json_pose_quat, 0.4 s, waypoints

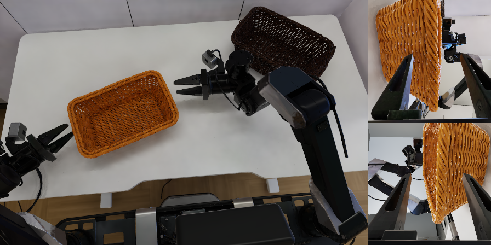R 407 9 97, 7 99 -11, 5 -11 -99, 61. L 301 337 94, 62 -77 -12, 3 -14 99, 57. Camera 49 34 740, 36 -4 -93, -10 -99 0
{"right": {"position": [0.407, 0.009, 0.097], "rotation": [0.666, -0.745, 0.005, -0.044], "gripper": 0.061}, "left": {"position": [0.301, 0.337, 0.094], "rotation": [0.617, 0.714, 0.227, 0.241], "gripper": 0.057}}

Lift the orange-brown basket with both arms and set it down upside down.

{"right": {"position": [0.401, 0.020, 0.094], "rotation": [0.666, -0.746, -0.003, -0.028], "gripper": 0.055}, "left": {"position": [0.300, 0.332, 0.092], "rotation": [0.622, 0.713, 0.223, 0.234], "gripper": 0.058}}
